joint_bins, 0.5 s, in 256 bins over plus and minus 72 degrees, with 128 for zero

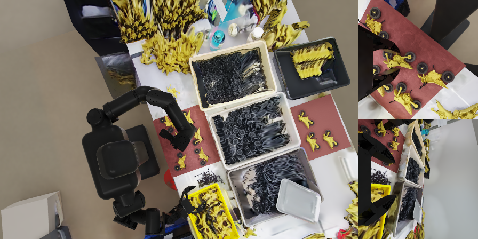R joints 22 -9 -48 -161 -27 63 37, 370 -335 195, 93 26 -26, 27 -96 0, 94. L joints 80 171 71 -89 -26 -59 -59, 351 -18 21, 8 5 -100, 78 62 10, 50. Camera 343 -13 1511, 3 8 -100, 94 -34 0

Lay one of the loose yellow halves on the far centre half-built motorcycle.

128 128 128 128 128 128 128 255 129 128 129 128 128 127 127 170
